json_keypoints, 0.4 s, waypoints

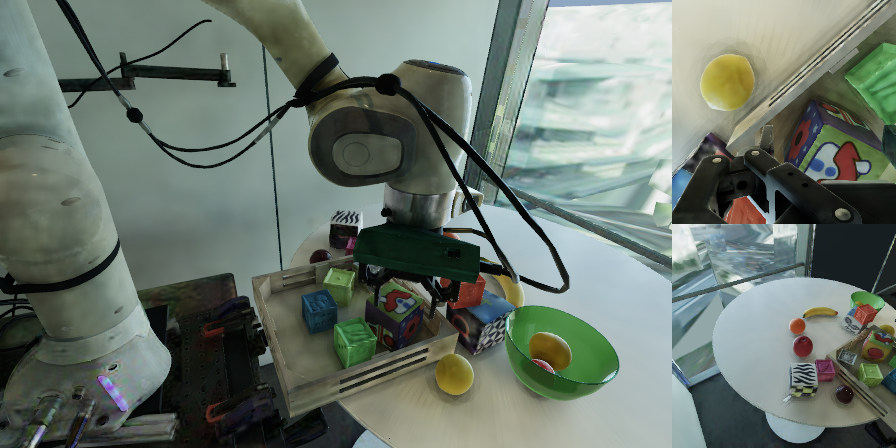R 436 -130 119, 3 1 -100, -77 64 -2, 80. Camera 188 -454 480, 33 82 -48, 93 -36 2
{"arm": {"points": [431.5, -132.2, 239.2, 474.0, -162.5, 120.2, 397.4, -98.5, 118.5]}}

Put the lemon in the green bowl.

{"arm": {"points": [492.8, -200.2, 218.9, 540.3, -216.5, 99.0, 445.6, -184.4, 98.8]}}
